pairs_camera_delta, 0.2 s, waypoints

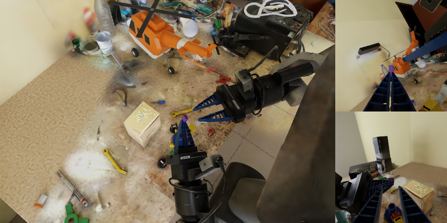R 89 6 569, -94 31 -13, -33 -77 54, 30. L 42 36 572, -9 -99 15, 85 0 53, 2. Camera 733, 0 -48 -88

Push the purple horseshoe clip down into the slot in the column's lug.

R: position x=-18 y=+5 z=-2 rotation rx=+0.0 ry=+0.0 rz=+0.1 grip=+1 | L: position x=+0 y=+1 z=+0 rotation rx=-0.1 ry=+0.0 rz=+0.0 grip=-2
